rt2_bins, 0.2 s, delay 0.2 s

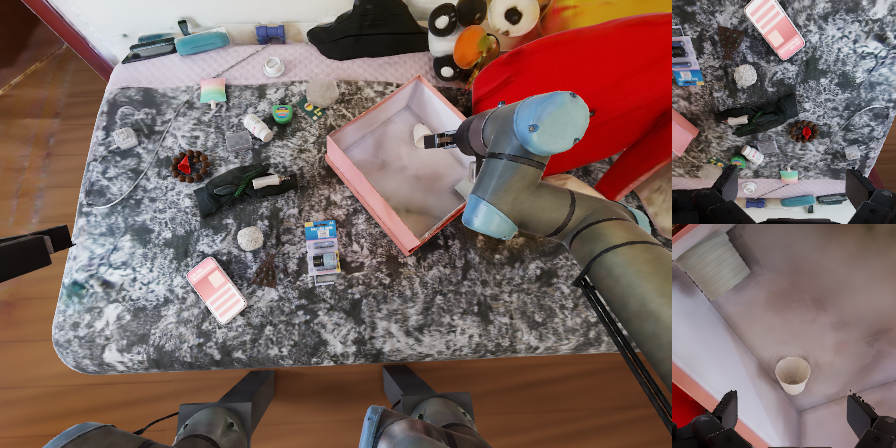R 650 -300 154, 48 -2 -88, -8 99 -6, 87. L 375 307 427, 49 -1 -87, -1 100 -2, 88. Camera 304 -16 713, 26 -2 -97, -3 -100 2

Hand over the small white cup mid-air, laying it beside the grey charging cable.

0 136 133 113 123 125 134 2 128 128 128 128 128 128 0
